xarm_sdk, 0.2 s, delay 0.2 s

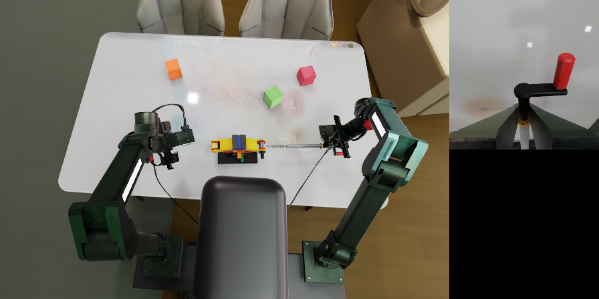R 393 -326 65, -13 39 -91, -99 -4 13, 12. L 352 248 152, 37 -18 -91, 91 27 32, 63. Camera 46 49 949, 34 2 -94, 3 -100 -1
right.set_servo_cartesian([392.6, -325.9, 64.5, 171.9, 23.3, -91.1])
right.set_gripper_position(104)
left.set_servo_cartesian([352.1, 248.0, 152.2, 160.7, 15.6, 101.3])
left.set_gripper_position(552)

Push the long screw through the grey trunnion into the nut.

right.set_servo_cartesian([394.3, -325.2, 66.9, 172.5, 21.3, -90.4])
right.set_gripper_position(0)
left.set_servo_cartesian([352.1, 247.8, 152.1, 160.7, 15.6, 101.3])
left.set_gripper_position(553)
